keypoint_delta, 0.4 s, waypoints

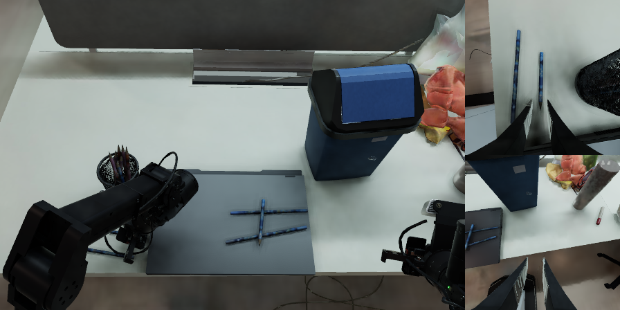R 350 656 266, 13 74 66, 98 -1 -19, 24. L -212 832 368, -56 82 8, 16 1 99, 24. Camera 856, 2 82 57, 100 -3 0

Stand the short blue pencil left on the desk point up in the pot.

R500500500496500501504500499 L485515502500500506498500497
